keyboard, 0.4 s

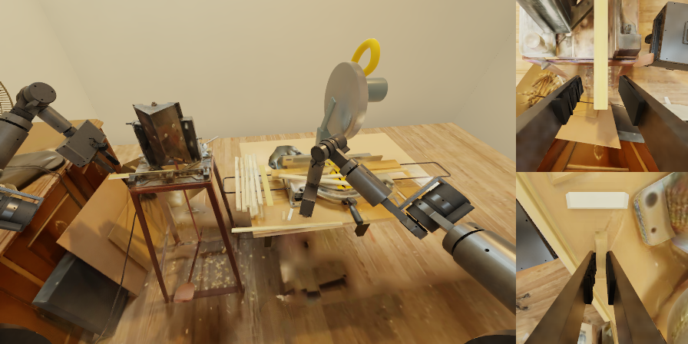R 194 718 561, 0 100 0, 32 0 95, 11. L -556 557 659, 42 91 6, 14 0 -99, 42. Base. Camera 747, 0 66 75, 100 0 0

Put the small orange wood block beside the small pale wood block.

R> d2 f14 w2 x1
